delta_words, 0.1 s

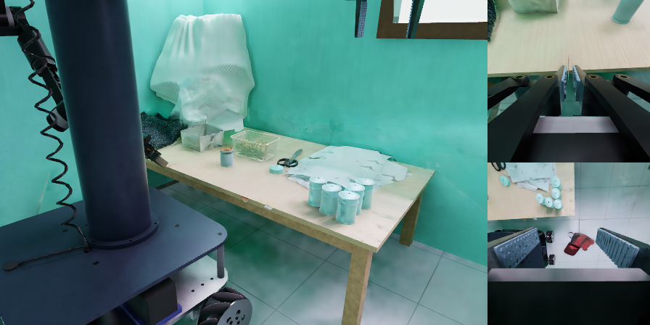R 252 8 641, 1 100 3, 73 1 -69, 84. L -289 429 1098, 48 71 52, 73 0 -68, 10. Camera 452, 0 36 93, 100 0 0

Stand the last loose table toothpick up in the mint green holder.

R right 0 tipaway 0 L left 1 down 10 away 1 cw 1 open 2
